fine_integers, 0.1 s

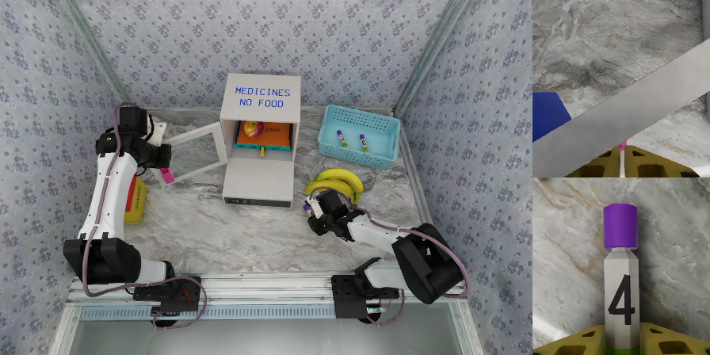R 223 -176 14, 39 24 -89, 52 -86 0, 16. L 329 306 249, 45 -5 -89, -10 -100 1, 0. Camera -161 -1 978, 50 0 -86, -1 -100 0
22319,-17557,1365,-28249,-7882,-6913,1564,32933,30608,24858,30238,-1435,7284,0

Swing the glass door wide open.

22320,-17557,1366,-28245,-7878,-6926,0,34685,30677,25819,30058,-1455,8077,0
